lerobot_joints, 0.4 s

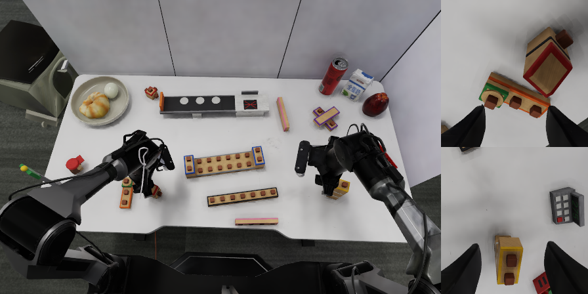R joints 16 79 -58 -7 66 -60, 256 -249 175, 16 -4 -99, 97 -18 16, 49. L joints -26 91 -51 19 64 26, 236 258 96, -3 32 -95, -88 -46 -12, 47. Camera 2 0 859, 42 3 -91, 4 -100 -1
{"right_j1.pos": 16.2, "right_j2.pos": 79.4, "right_j3.pos": -57.8, "right_j4.pos": -6.5, "right_j5.pos": 66.0, "right_j6.pos": -60.3, "right_grip.pos": 49, "left_j1.pos": -25.5, "left_j2.pos": 91.1, "left_j3.pos": -51.2, "left_j4.pos": 18.6, "left_j5.pos": 64.0, "left_j6.pos": 26.3, "left_grip.pos": 47}

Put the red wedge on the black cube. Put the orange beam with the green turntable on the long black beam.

{"right_j1.pos": 12.9, "right_j2.pos": 87.7, "right_j3.pos": -57.6, "right_j4.pos": -15.3, "right_j5.pos": 68.0, "right_j6.pos": -53.4, "right_grip.pos": 50, "left_j1.pos": -19.2, "left_j2.pos": 90.4, "left_j3.pos": -51.7, "left_j4.pos": 14.0, "left_j5.pos": 63.5, "left_j6.pos": 20.6, "left_grip.pos": 50}
